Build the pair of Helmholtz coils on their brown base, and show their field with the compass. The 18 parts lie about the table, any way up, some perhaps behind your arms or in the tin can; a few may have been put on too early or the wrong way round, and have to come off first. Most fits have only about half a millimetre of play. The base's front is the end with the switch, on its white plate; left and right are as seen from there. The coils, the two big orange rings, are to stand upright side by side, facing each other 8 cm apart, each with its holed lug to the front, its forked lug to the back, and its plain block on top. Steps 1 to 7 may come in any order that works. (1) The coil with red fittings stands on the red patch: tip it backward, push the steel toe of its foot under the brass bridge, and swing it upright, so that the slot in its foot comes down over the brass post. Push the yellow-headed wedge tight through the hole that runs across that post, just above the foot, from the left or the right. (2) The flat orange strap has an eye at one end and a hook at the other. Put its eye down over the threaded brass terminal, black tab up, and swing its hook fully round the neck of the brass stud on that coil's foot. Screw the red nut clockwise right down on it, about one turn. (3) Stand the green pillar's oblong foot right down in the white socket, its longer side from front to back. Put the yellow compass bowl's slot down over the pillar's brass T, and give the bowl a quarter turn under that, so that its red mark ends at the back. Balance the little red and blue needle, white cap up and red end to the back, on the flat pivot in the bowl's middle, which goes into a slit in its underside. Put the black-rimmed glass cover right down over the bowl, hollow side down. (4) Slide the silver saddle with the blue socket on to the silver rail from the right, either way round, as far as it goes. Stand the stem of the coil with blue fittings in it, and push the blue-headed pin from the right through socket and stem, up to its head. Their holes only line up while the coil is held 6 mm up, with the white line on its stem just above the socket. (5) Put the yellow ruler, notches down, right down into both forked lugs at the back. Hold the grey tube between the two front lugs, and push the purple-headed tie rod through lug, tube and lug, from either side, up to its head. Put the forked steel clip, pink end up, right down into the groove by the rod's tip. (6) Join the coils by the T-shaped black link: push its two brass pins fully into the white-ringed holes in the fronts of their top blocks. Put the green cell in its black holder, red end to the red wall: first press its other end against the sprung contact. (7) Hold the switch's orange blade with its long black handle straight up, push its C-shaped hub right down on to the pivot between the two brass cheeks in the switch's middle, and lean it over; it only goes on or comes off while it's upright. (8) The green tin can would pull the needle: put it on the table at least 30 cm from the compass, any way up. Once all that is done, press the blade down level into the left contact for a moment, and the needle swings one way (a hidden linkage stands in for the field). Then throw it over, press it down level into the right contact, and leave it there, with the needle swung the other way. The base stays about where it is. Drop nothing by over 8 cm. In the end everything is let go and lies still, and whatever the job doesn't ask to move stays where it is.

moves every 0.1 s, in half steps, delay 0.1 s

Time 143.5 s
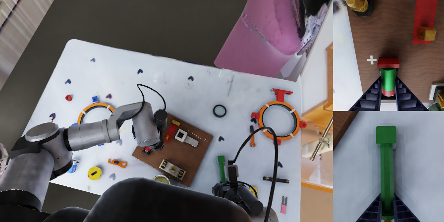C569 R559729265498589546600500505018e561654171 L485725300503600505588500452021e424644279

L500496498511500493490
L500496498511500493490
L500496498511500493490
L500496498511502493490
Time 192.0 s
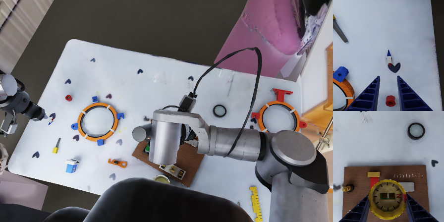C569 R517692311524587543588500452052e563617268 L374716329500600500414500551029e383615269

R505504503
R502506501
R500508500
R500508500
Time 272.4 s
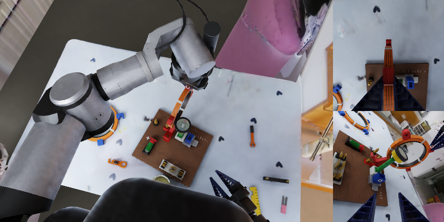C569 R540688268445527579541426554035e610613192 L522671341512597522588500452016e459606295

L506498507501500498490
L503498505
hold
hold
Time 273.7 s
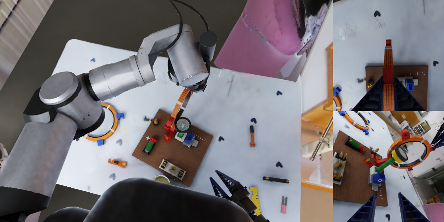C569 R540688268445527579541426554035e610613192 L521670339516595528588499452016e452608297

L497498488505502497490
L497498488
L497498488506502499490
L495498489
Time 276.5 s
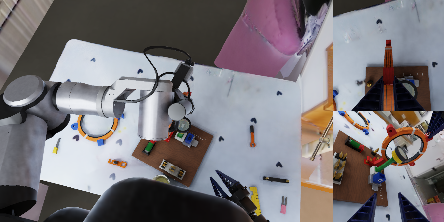C569 R540688268445527579541426554035e610613192 L514667325528583549588499452016e432612297

L495500489506502499490
L495500489
L493500489503500497490
L493500489505500497490
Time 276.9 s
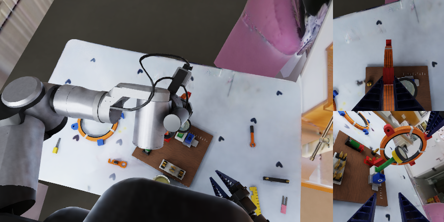C569 R540688268445527579541426554035e610613192 L513667323529581551588500452016e430613297

L495502489505500497490e490492500
L495502489505500497490e492490502
L497500488
L495500489506502499490
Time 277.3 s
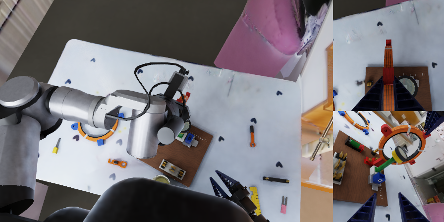C569 R540688268445527579541426554035e610613192 L511667321530578554588499452016e428613297

L495502489
L495502489505500497490
L493502489
L496502491504502499490
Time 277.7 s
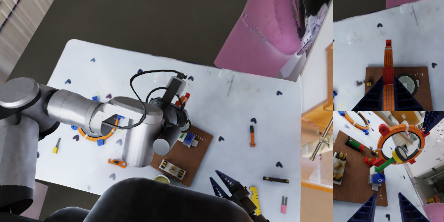C569 R540688268445527579541426554035e610613192 L510667319532576557588499452016e427613296

L496502491504502499490
L495502489503500497490
L493502489503500497490e496492501
L496502491e499488502
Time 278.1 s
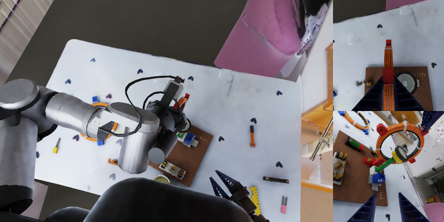C569 R540688268445527579541426554035e610613192 L509667318533574559588499452016e426614296

L498502490504502499490
L497502488506500499490
L495502489
L496502493504500499490
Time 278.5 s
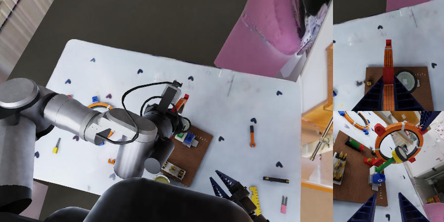C569 R540688268445527579541426554035e610613192 L509668316534572561588500452016e425613296

L497506495
L499508496e499492502
L500506498e499488502
L500506498
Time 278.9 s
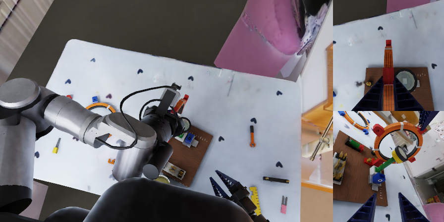C569 R540688268445527579541426554035e610613192 L509668315534570562588500452016e425613296

L498506499
L498506499
L498506499
L498506499
L498506499
L498506499
R503504497498502500500 L498506499498500500514
R507506494497504503500 L497506497498500500514
R508508490495506505500 L490480484498500500511
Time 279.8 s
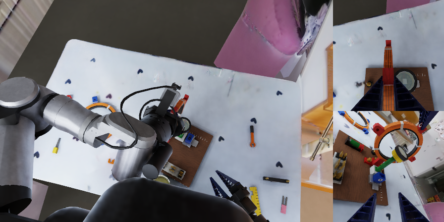C569 R541689268446527580543427554035e610613192 L508668315535570562588499452027e425612297

R509510487495508503500 L485454471
R506506490497504503500 L493460481
R505506488497504505500 L497478486492490492506e499472504
R511510487495508503500 L493486487482480486506e497472505
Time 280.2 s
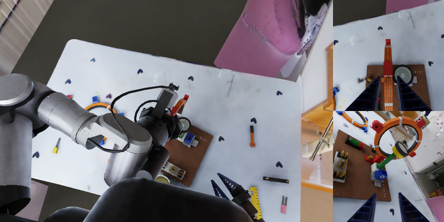C569 R542690266448527581547430554035e609614191 L506662311534572561589496455030e424609297

R512512483493510506500 L500488490479478482500
R510510483494508508500 L500496492479474482500
R512512483493508506500 L499502494477472481500
R512512483493510506500 L501504494477474481500e487496499
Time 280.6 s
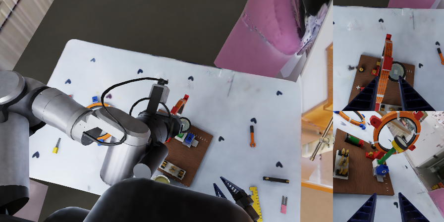C569 R545692263452529583554435554035e609614189 L506660309534576555594478474034e423607297

R512512483493510506500 L498504499477474483500e487492499
R512514483493510506500 L496502499480474484500
R513514485493510506500 L496504499479470482500
R510512483493508506500 L495504497477470483500
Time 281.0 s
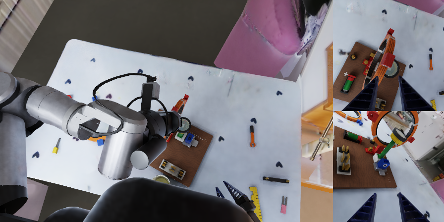C569 R547694260457531585561440552035e609614188 L505661308533580550593463497034e420608296

R512512483493508506500 L494504499478472485500
R514512482493510506500 L492504502478472485500e480498494
R514512482494510508500 L490506500478470485500e478498495
R512512483494510508500 L490506502478470485500
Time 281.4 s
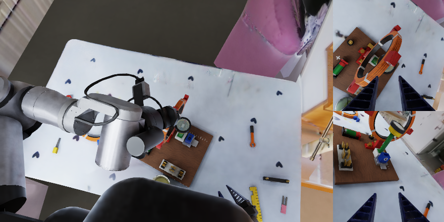C569 R549696256461532586567446551035e608615186 L504661308533584544586454523034e417609295

R512514483493508506500 L490508502478470485500
R510514483493508506500 L486508503478470485500
R512512483493510506500 L484510504478470487500
R512512483493510506500 L482510504478468487500
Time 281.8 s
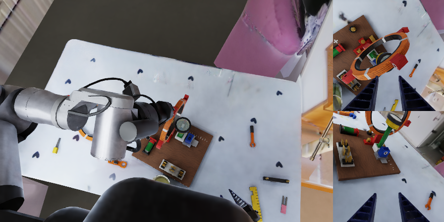C569 R552699253466535587573451548035e608615185 L502663309534586538573451548034e413611293

R512512483493510506500 L482510504478468487500
R512512483493510506500 L481512505480470486500
R512512483494508508500 L479514507481470488500
R512512483494508508500 L479516505479468489500
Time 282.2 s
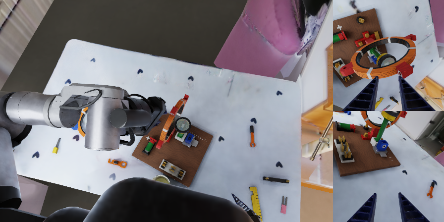C569 R554701250470537588579458545035e607615183 L498665309534588533555453569034e407613290

R512512483493510506500 L477516506479466489500
R512514483493510506500 L473518506479468489500
R510512483493508506500 L469520507481468488500
R512512483493508506500 L467522508481466488500
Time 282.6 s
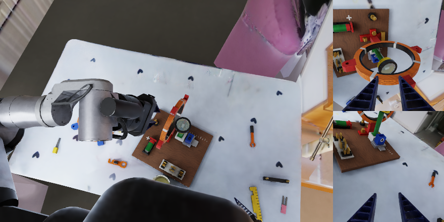C569 R557703247474540588583463542035e607615182 L493668311535589528532460586034e402616286

R514512482493510506500 L465524506479466489500
R514512482493510506500 L465524506479466491500
R512512483493510506500 L459526508481466490500
R512512483493510506500 L456528506483466490500
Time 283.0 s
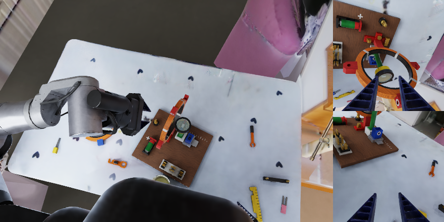C569 R559705244478543588588469537035e606615181 L486672312536590524507471596034e394617281

R512512483493508506500 L450534506482464492500
R512512483493508506500 L450534506482466492500
R514512482493510506500 L444536505484464492500
R512512483493510506500 L439538504484464492500
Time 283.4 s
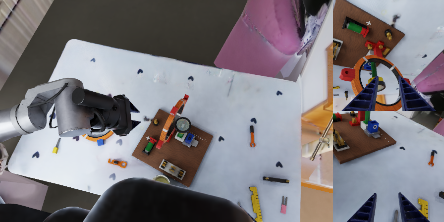C569 R562707241482546587591475532035e606615181 L476679314536591523480484597034e387617273

R510512483493508506500 L436540501484466494500
R510512483493508506500 L436540501485464495500
R509508487497506503500 L456526498491476498500e480502470
R510506489497506503500 L456526498493480497500
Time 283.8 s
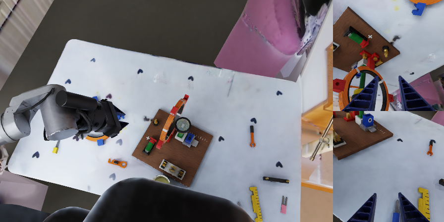C569 R564709238485548586594480528035e606615180 L464685314534591522459493591034e380615265

R509508487495506505500 L446532496491474496500
R507508488495506505500 L446532496489476498500
R509508487497504503500 L446530496491476498500
R509508487495506503500 L439532494491474498500
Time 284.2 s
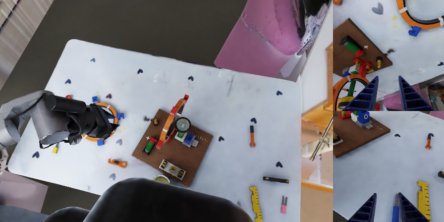C569 R565711236487550585596484524035e606615180 L455691314533592523444500583034e376613259

R507508488495506503500 L438534492492474500500
R508506490497506505500 L438532490494476499500
R507508488497506505500 L434532489494476499500
R507508488495506503500 L429534486492474502500
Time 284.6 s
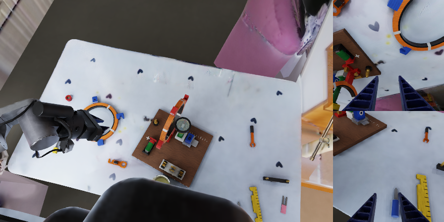C569 R567712234489552585597487520035e606615179 L442697312530592524430504572034e373610253

R504506493 L455520492496484501500
R504504493497502503500 L456520490496484501500
R508506490497504503500 L443524487496480501500
R509508487497506503500 L430532482494476501500
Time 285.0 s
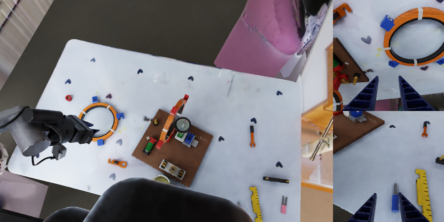C569 R568713232491554584598490517035e606614179 L432702310526593525421506561034e371606248

R506506490 L450522487496484501500
R504506493497504503500 L449520485497484503500
R508506490495504503500 L440522481497480503500
R507506488495504503500 L428526476495478503500
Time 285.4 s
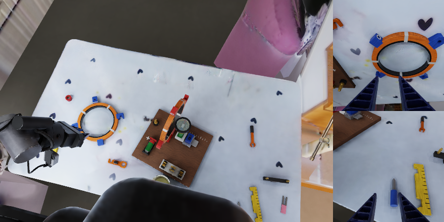C569 R569714231492556583599493514035e606614179 L421706307522594526414507550034e369603244

R506504492 L451518485497486503500
R504506493497504503500 L451516483497486505500e496498476
R508506490497506503500 L441516477497482505500e495496470
R507508488497506503500 L429520470497478505500
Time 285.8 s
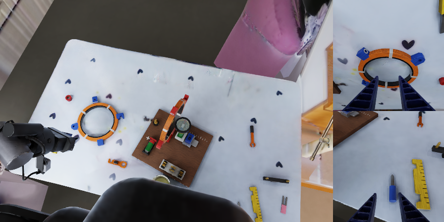C569 R570715229494558582599495511035e606614179 L410709303516595526408505540034e368601240

R506506490 L452514481499486502500
R504504493497502503500 L452514479497486503500
R506504492497504503500 L443514477497484505500
R506504492 L438516472497482505500
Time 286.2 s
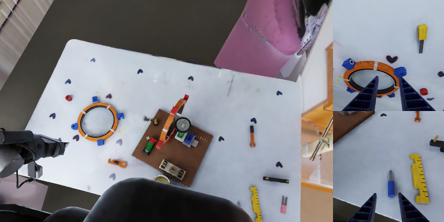C569 R571716227495559580600497508035e606614179 L399712299511596526404503529034e368599235

R505504495499502502500 L452514479499486502500
R503504495499502502500 L461512483499490502500
R503504495498502500500 L466508486499490502500
R503502495 L472508486499492502500
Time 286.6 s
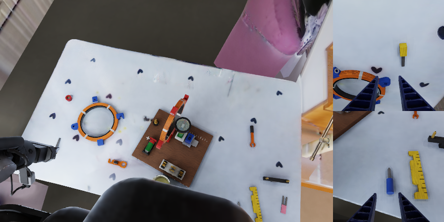C569 R572717227496560580600499506035e606614179 L391714295507596526402502521034e368598232

R501502498 L477506489499494502500
R501502498498502500500 L480506492499494502500
R501502498 L484504494
L486504493500496500500
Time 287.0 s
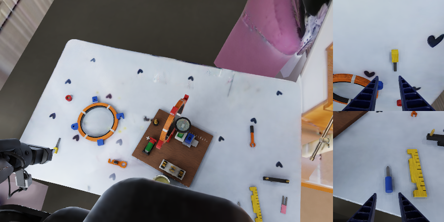C569 R572717226496560580600499505035e606614179 L387715293505597525402501518034e368598231

R501500498 L486504495500496500500
R501502498 L486504493500496502500
R501502498499500502500 L486504493499496502500
L492504494
